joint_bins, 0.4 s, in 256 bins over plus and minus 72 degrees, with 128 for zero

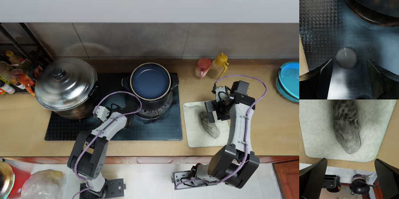R joints -29 89 75 -63 -7 -34, 256 -373 136, 26 -1 -96, 9 -100 3, 86. L joints -28 106 63 -52 -56 -98, 323 197 49, 35 76 -55, 92 -39 4, 62. Camera 6 1 938, 44 -5 -90, -11 -99 1

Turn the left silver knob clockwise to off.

129 129 126 130 128 128 255 129 129 126 133 128 131 183
